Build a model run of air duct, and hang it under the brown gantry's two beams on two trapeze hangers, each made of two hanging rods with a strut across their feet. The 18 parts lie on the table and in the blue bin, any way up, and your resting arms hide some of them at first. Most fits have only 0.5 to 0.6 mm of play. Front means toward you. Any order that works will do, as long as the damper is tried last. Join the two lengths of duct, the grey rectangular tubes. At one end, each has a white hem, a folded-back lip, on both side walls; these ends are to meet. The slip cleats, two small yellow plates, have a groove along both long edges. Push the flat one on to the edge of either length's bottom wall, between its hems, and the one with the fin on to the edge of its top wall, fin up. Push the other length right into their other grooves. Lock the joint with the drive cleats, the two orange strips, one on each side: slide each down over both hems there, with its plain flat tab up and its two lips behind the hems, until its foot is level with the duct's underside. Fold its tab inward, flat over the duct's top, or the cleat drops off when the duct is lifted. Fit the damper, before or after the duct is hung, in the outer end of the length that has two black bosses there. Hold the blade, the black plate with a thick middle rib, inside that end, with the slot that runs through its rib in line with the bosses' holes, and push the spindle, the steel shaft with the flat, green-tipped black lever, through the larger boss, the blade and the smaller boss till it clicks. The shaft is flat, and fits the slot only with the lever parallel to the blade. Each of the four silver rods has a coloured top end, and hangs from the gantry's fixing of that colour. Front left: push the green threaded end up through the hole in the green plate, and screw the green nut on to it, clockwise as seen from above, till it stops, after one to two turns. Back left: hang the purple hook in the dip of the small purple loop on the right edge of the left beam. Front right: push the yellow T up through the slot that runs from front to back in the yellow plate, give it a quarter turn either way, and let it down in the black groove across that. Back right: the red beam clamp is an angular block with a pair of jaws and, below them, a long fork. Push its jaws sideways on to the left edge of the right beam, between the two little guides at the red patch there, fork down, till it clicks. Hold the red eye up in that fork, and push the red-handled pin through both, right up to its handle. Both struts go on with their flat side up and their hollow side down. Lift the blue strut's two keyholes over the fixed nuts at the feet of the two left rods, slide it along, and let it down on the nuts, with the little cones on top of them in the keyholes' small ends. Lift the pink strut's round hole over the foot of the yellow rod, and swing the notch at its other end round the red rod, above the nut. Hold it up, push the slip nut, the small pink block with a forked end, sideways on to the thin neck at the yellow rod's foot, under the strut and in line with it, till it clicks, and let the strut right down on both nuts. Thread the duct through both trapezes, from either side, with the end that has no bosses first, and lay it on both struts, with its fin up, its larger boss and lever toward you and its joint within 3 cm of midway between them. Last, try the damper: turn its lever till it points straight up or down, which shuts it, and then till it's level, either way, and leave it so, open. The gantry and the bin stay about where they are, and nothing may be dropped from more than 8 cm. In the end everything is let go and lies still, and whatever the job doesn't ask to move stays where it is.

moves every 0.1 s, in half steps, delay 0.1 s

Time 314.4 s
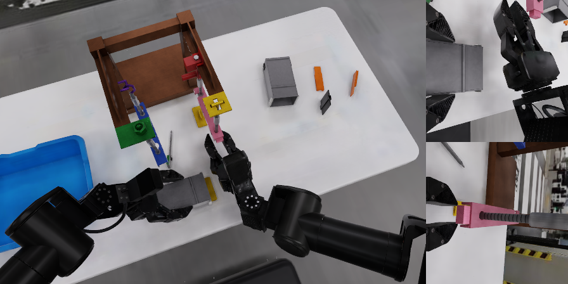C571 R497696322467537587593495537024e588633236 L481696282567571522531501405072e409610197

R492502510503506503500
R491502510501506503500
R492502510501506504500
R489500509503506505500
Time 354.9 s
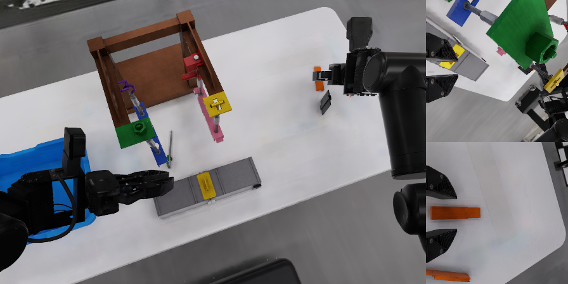C571 R580699370499586551600502499044e582618262 L474664283582551528556444438018e401602190

R498518506e504486514
R500516506
R506514506
R501512504
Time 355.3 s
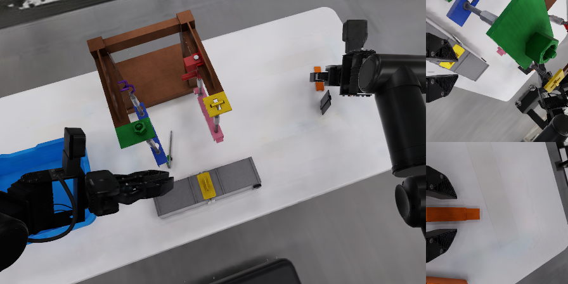C571 R579703371499586550600502499044e582616265 L474664283582551528556444438018e401602190

R501512504
R500514506
R501510504
R497504501498500499460
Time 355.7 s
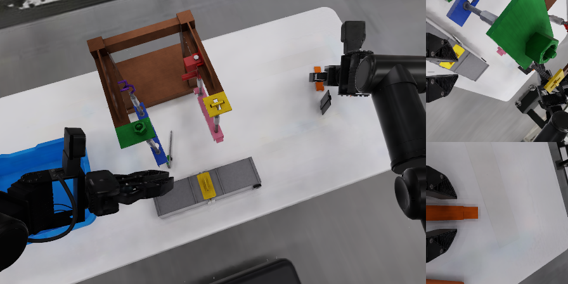C571 R579705373499586550600502499044e581613267 L474664283582551528556444438018e401602190

R498502499498500499460
R498500499500500500469
R499502497500500500480
R499502497500498500480
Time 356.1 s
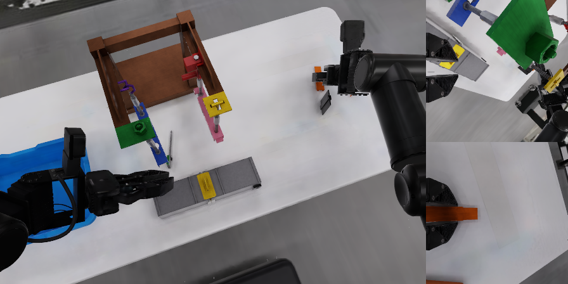C571 R579705373499587550600502499022e580612268 L474664283582551528556444438018e401602190

R499502497500500500480
hold
hold
hold
